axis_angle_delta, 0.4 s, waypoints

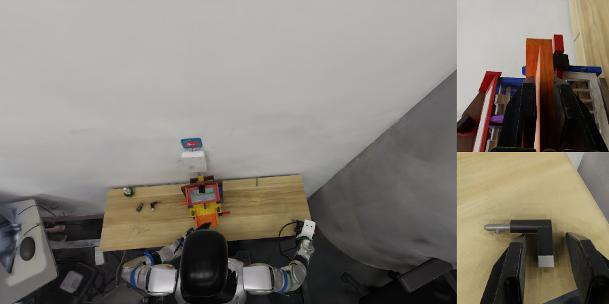R 202 -413 11, 68 -21 -70, -29 -96 0, 29. L 195 21 127, 62 -79 0, 0 0 -100, 10. Camera 30 -40 1205, 43 -2 -90, -1 -100 2

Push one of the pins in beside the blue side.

right position: 0.0 0.1 -0.1; rotation: 0.47 0.80 0.37 0.3; gripper: 0.0
left position: 0.0 0.0 0.0; gripper: 0.0
